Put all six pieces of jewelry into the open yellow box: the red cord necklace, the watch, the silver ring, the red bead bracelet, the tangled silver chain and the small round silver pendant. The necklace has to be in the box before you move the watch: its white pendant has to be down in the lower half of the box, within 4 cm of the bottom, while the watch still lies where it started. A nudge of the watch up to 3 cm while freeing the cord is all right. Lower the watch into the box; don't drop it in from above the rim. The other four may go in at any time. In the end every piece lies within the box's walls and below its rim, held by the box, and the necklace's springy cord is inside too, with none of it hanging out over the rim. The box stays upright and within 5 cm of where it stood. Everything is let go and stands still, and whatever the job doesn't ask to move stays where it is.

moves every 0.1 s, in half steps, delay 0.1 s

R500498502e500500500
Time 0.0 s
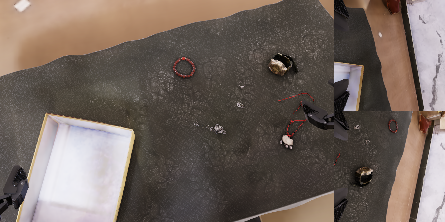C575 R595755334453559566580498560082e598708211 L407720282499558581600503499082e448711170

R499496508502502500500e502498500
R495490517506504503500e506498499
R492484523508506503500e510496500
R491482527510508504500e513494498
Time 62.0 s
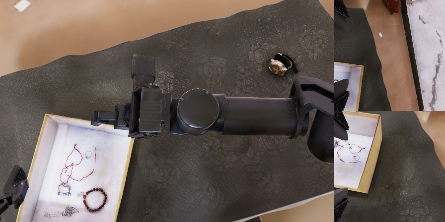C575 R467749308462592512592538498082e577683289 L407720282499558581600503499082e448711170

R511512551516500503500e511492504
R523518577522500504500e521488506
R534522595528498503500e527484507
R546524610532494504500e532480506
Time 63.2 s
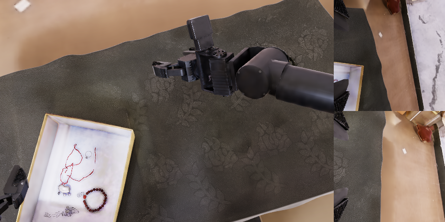C575 R507762362451573548583523550082e598670290 L407720282499558581600503499082e448711170

R677542543509476473500e547470488
R686540528503478472500e545470486
R690536515497480471500e541472485
R688530502493484472500e537474484
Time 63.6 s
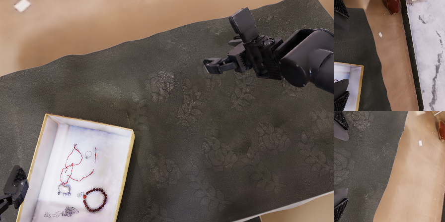C575 R543771367457581540575507566082e607665287 L407720282499558581600503499082e448711170

R680524493488490476500e535476484
R667518485488492478500e529480485
R647510483489494480500e527482486
R623506481489498484500e520486487
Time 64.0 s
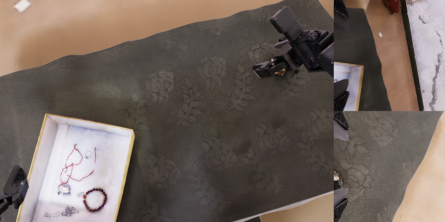C575 R576775364468590530570501572082e613661284 L407720282499558581600503499082e448711170

R590502485492500488500e516490491
R554498493495500493500e509494493
R523498498e504496499
R508498503
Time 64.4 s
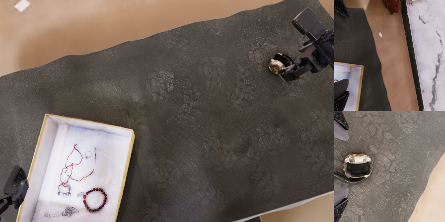C575 R588776361473593525570501572082e616659283 L407720282499558581600503499082e448711170

R506498503
R502498502
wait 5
R497518506
R492536509
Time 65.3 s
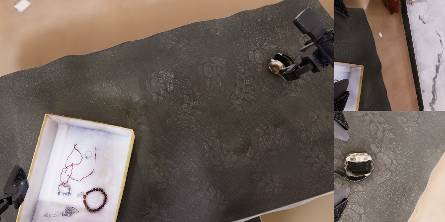C575 R588777362473593526570500572082e614661284 L407720282499558581600503499082e448711170

R488548508
R490550508
R492546509
R495540507
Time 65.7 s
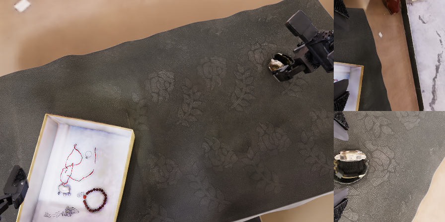C575 R585786364472593526569501572082e607666286 L407720282499558581600503499082e448711170

R499528508
R499520506
R499512504
R498508500
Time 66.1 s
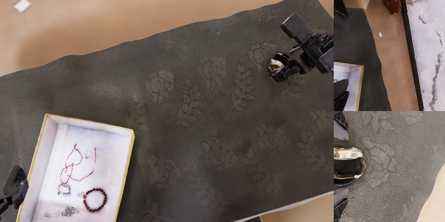C575 R585790365473593526570501572082e603671287 L407720282499558581600503499082e448711170

R498504500500500500460
R498502500500500500460
R498502500500500500461
R498502498500500500473
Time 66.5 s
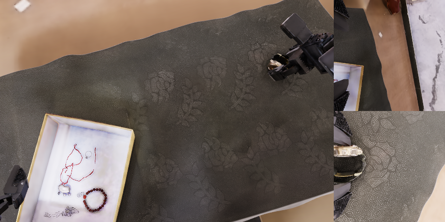C575 R585790366473593526570500572065e602671287 L407720282499558581600503499082e448711170

R496502497500500500475
R496502497500500500475
R496502497500500500475
R496488497
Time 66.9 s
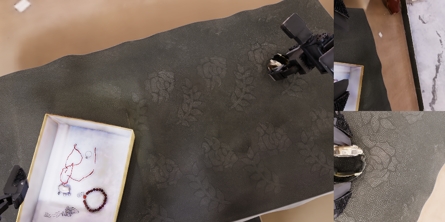C575 R585790366473593526570500572065e603670287 L407720282499558581600503499082e448711170

R496472497
R498452502
R500440502
R498462502
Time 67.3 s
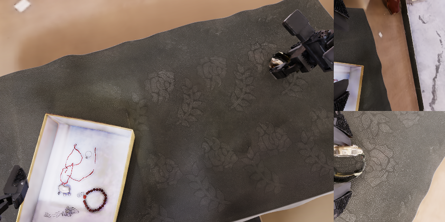C575 R585782365473593526570500571065e607666287 L407720282499558581600503499082e448711170

R496488501
hold
hold
hold
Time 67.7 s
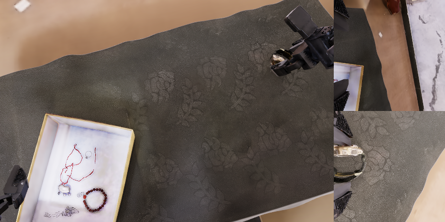C575 R585781365473593526570500572065e610662286 L407720282499558581600503499082e448711170

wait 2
R474480483500494500490
R449462469500488500490
R424444460499484504490
R415438453499484506490
R426444459499486506490
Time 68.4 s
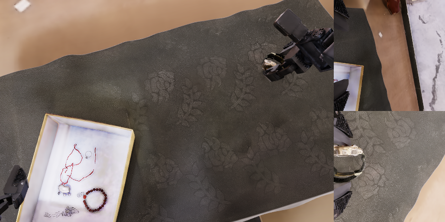C575 R573772357470593523563501578065e615657284 L407720282499558581600503499082e448711170

R435452464499488506490
R441460467499490504490
R443464468499490504490
R441468467501490504490
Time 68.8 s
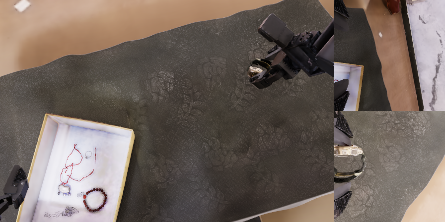C575 R560764349466592519556504583065e618653283 L407720282499558581600503499082e448711170

R443472468502490502490
R439476465499490504490
R439478467499490504490
R437482465499490504490
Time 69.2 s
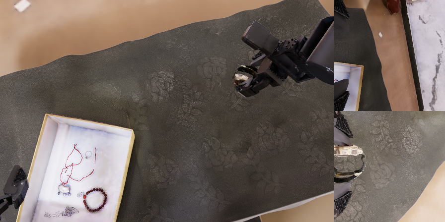C575 R549759342463592517551504586065e618651283 L407720282499558581600503499082e448711170

R436484462499490504490
R436490462500490502490
R435492464500490502490
R436494462499492504490
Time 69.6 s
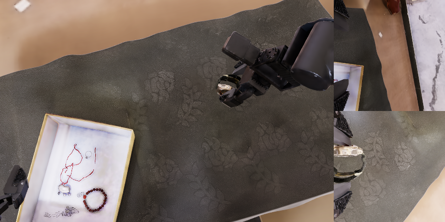C575 R536757335461591514544505589065e615652286 L407720282499558581600503499082e448711170

R439498463497492504490
R438500459498490502490
R437498463500492502490
R438498461499492504490
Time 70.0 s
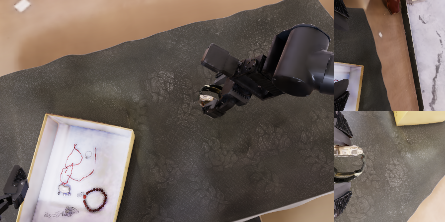C575 R524757327459591511539506592065e610653289 L407720282499558581600503499082e448711170

R440500461500492502490
R438500461498492502490
R436498460497490504490
R439498463499490504490
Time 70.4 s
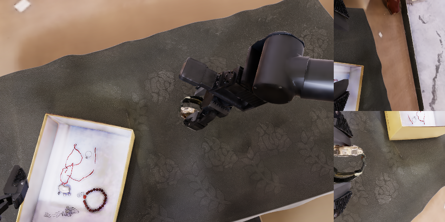C575 R512757320457590508533507594065e604655292 L407720282499558581600503499082e448711170

R440500461500492502490
R438498461500492502490
R438498461497492504490
R439500463497492504490
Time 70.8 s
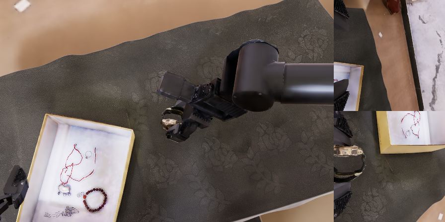C575 R499757312455589505527508596065e596658295 L407720282499558581600503499082e448711170

R439500465500492502490
R439498465500492502490
R439500463500492502490
R441502465500494502490
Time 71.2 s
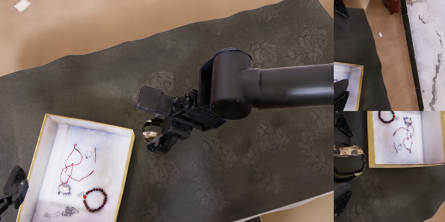C575 R487757304454589503521508597065e587660298 L407720282499558581600503499082e448711170

R441500463498492502490
R441500465498492502490
R439498467500494502490
R441500465500494502490
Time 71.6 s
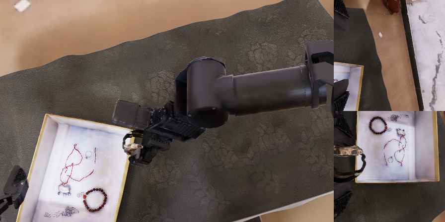C575 R474757296453588499516509598065e576663299 L407720282499558581600503499082e448711170

R441500463497492504490
R441504465498492502490
R439504467498492502490
R441514467498494500490
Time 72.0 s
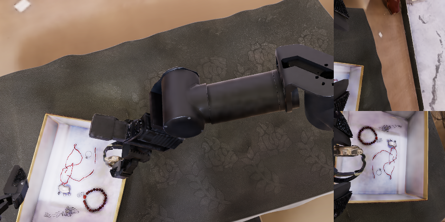C575 R462758288452588495509510599065e565665299 L407720282499558581600503499082e448711170

R447524468496494497490
R460542475495496493490
R472556485494498489490
R489568494494500487490
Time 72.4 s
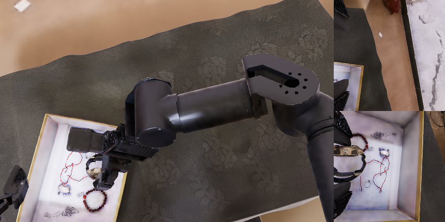C575 R453765282456589490505513599065e552668296 L407720282499558581600503499082e448711170

R498564502494500487490
R505546505496502489490
R501536506497502493490e483522483
R502534502497500495490e485526483
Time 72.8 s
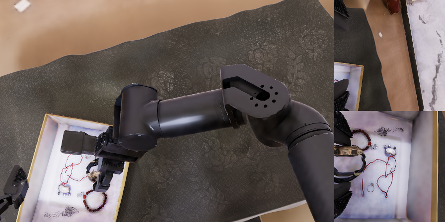C575 R453775283462592488506515599065e544672292 L407720282499558581600503499082e448711170

R501530496497502495490
R498524500
R500518502498500498490
R500516500
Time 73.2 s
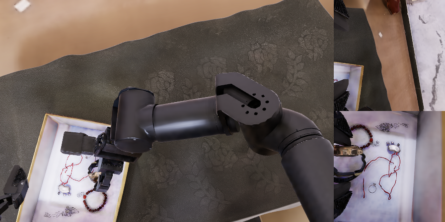C575 R453780282465593487507517598064e542675290 L407720282499558581600503499082e448711170

R498512502
R500514500
R500514500e502518490
R498514500e502524486
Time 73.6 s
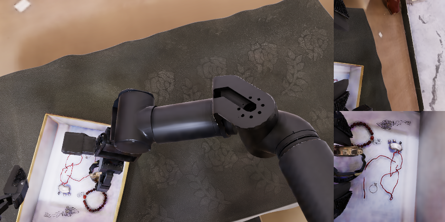C575 R453783283465593487506516599064e541676288 L407720282499558581600503499082e448711170

R499508496
R498504498
hold
hold
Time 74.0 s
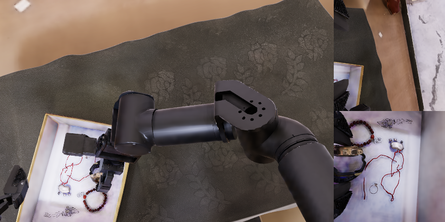C575 R453784282465593487507517598064e541679287 L407720282499558581600503499082e448711170

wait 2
R498496500498502500514
R498494500498502500512
R498466500501500504510
R500440500505500509505
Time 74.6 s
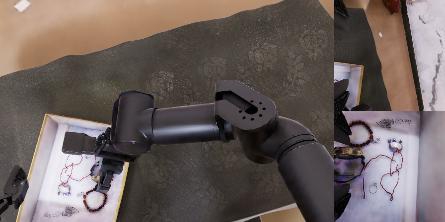C575 R452782282464592486507517598074e543678288 L407720282499558581600503499082e448711170

R499412504506500511500
R500400500506498513500
R506394503504498511500
R519398505
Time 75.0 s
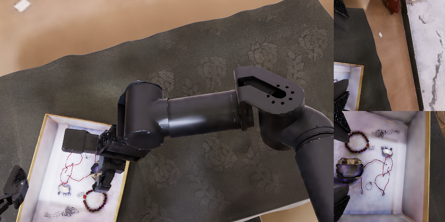C575 R453763283457590490506514599076e552673294 L407720282499558581600503499082e448711170

R532402512499500496500
R544406516495500491500
R543420520496500489506
R541434521498500489506
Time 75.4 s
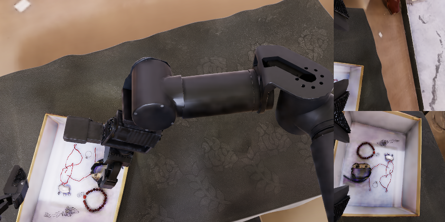C575 R462745284462592486507517598076e557665298 L407720282499558581600503499082e448711170

R522464514499500494505
R508488512
R504502501
hold
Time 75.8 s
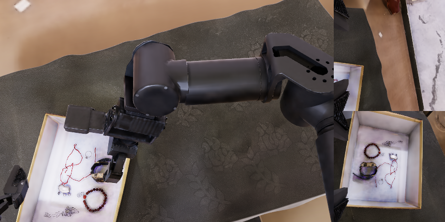C575 R464740286465593486508518598081e558660300 L407720282499558581600503499082e448711170

hold
hold
hold
hold
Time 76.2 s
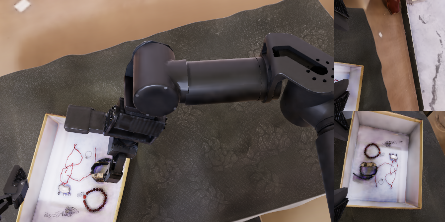C575 R464741286465593486508518598081e558660300 L407720282499558581600503499082e448711170

hold
hold
hold
hold
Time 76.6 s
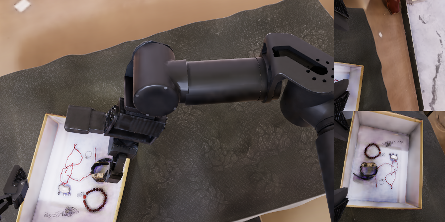C575 R464741286465593486508518598081e558660300 L407720282499558581600503499082e448711170

hold
hold
hold
hold
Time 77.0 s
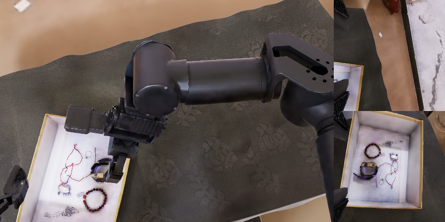C575 R464741286465593486508518598081e558660300 L407720282499558581600503499082e448711170

done
